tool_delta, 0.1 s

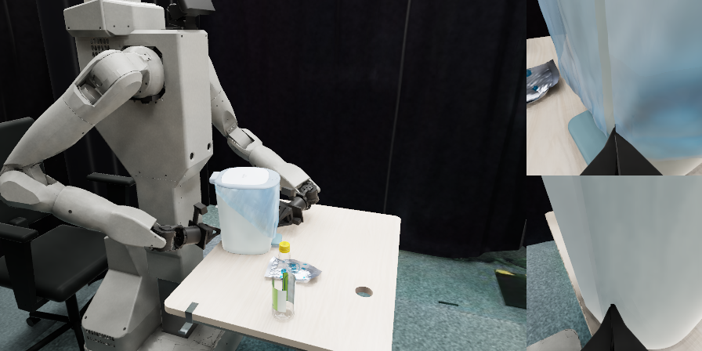R -156 640 1188, 71 24 66, 68 1 -73, 0. L 47 641 1246, -64 25 -72, -75 0 66, 0. Camera 698, 0 34 94, 100 0 0

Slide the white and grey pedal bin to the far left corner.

R502509505498500500500 L502512506498501501500
